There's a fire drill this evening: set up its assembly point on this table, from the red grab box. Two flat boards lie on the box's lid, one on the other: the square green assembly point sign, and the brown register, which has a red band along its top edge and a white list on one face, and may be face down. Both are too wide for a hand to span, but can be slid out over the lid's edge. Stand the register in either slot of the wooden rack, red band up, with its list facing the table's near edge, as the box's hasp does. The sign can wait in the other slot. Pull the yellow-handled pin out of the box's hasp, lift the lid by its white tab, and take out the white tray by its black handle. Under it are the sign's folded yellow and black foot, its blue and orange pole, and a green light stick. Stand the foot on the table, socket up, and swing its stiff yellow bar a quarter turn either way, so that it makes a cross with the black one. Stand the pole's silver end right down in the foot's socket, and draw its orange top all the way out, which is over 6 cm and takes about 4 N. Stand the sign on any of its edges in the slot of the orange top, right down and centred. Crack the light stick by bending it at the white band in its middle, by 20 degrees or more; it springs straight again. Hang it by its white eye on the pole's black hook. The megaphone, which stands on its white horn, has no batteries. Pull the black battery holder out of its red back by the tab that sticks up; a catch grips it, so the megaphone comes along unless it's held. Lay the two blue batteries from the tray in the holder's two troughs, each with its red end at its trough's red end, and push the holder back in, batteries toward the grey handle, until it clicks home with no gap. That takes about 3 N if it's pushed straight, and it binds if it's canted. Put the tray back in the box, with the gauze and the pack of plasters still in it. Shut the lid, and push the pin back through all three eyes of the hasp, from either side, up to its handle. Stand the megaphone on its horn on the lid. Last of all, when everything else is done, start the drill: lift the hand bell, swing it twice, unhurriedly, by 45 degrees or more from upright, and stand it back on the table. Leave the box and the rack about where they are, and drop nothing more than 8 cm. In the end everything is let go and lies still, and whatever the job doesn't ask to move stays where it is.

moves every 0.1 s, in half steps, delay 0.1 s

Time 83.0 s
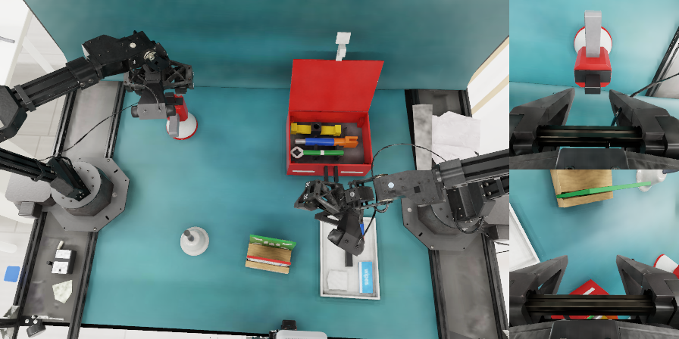C570 R526713309436577501427439530063 L447699376498599512400499494040

R363458604508516552500
R361462608508514552500
R361464608508510552500
R363468608510506551500
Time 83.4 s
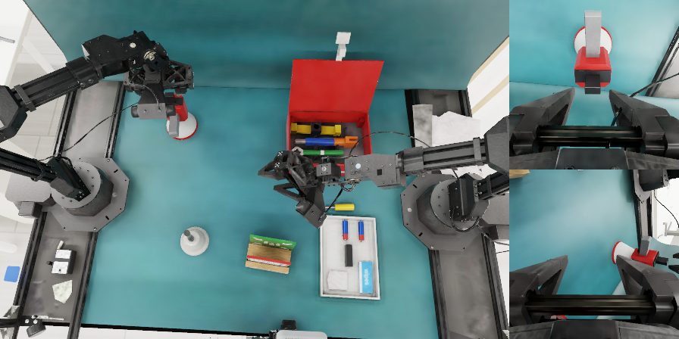C570 R503709327418556510449420531063 L447699376498599512400499494040

R365470608510504551500
R365476608510500553500
R367482608510498555500
R371494609510496557500
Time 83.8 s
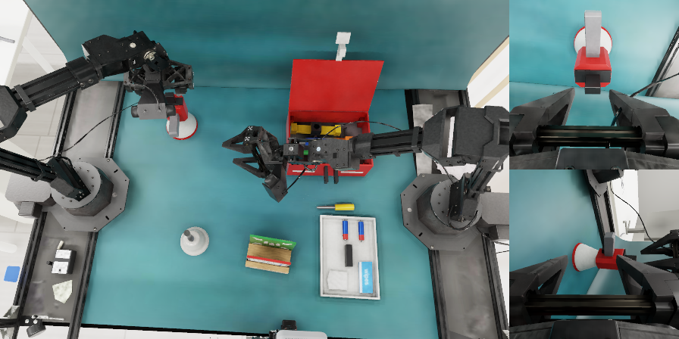C570 R479709345406530513474407525063 L447699376498599512400499494040

R377504607512494559500
R393510578507496544500
R407512551504498528500
R433498521499498516500
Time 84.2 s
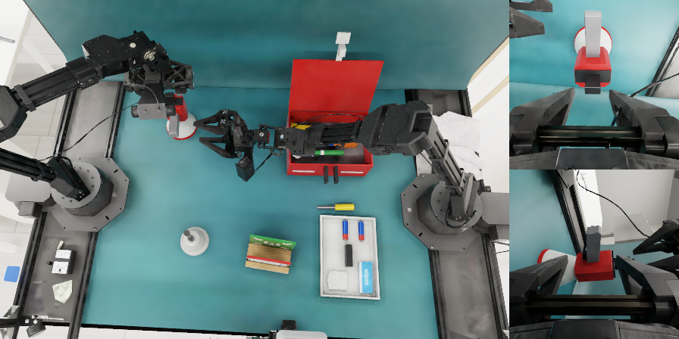C570 R460718360401507512495402519063 L447699376498599512400499494040

R454486505499498510500
R474470500499498508500
R484464497499498508500
R490464497499498508500
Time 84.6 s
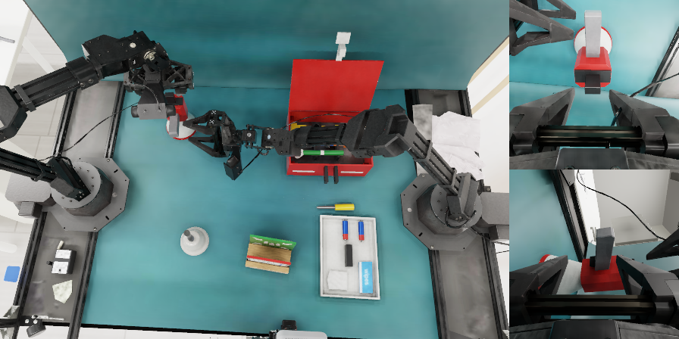C570 R456720360401507511496402519063 L447699376498599512400499494040

R492462503499500508500
R492464501499500508500
R492462501499500508500
R492466499499500508500
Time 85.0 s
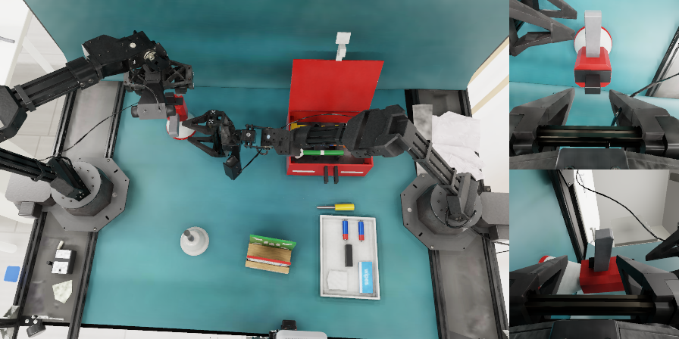C570 R455719360401506511496402519063 L447699376498599512400499494040

R494470498
R498478500
R498482500
R498480502
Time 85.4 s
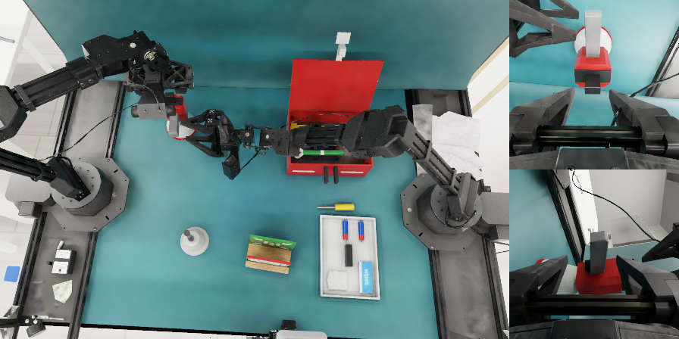C570 R455718360401504511498402520063 L447699376498599512400499494040

R500484502
R500492502
hold
hold
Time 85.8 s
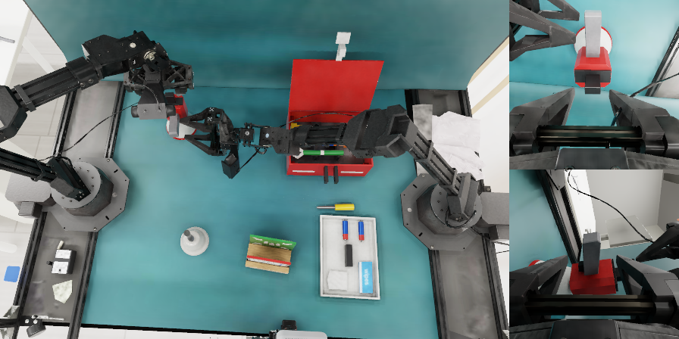C570 R454716360401503511499402520063 L447699376498599512400499494040

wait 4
R486502501
R470502506
R460510505 L500522504
R460528503500498494500 L501544510500498498500
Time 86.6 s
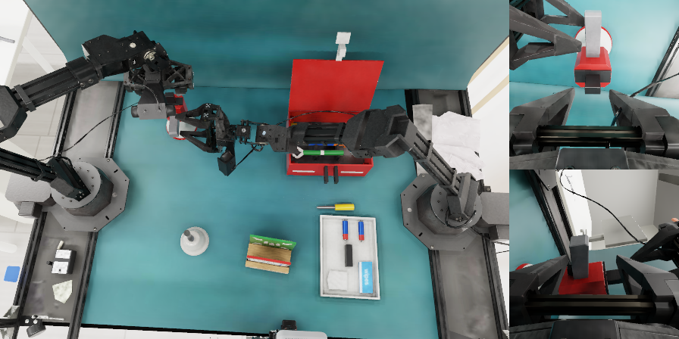C570 R450712362401500512502402519063 L447699376499599513400500494040

R468534498499498492500 L501550508
R476532500502498494500 L497542508
R488532499 L496526504
R494532498 L494516500
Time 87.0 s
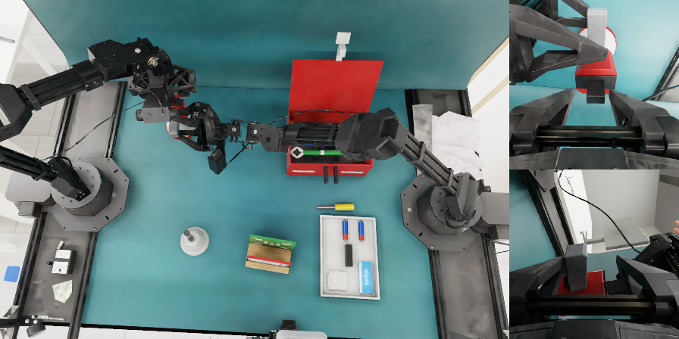C570 R446712362401501511501402519063 L448705377500599513400501494040

R498532496500500494500 L496510500
R500532498498500494500 L496508498
R500532498498500494460 L496508500498498502468
R500530498500500494460 L496508500498498502468
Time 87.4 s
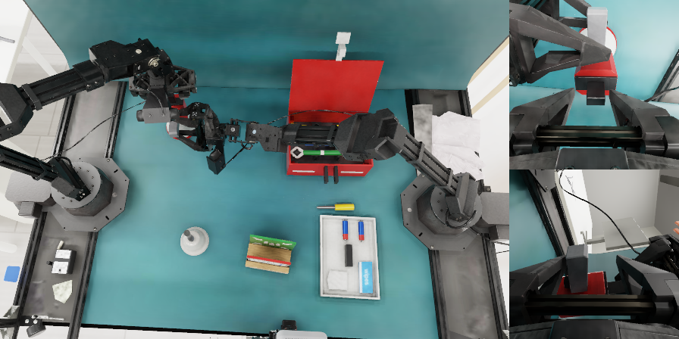C570 R446713362401502511500402519049 L448706377500599513400500494026

R500524496500500496460 L496506500500498502482
R500504498500500500479 L496504500498498502488
R500500500500500500486 L498504498498500500488
R500500502500500500486 L496504500498500500488
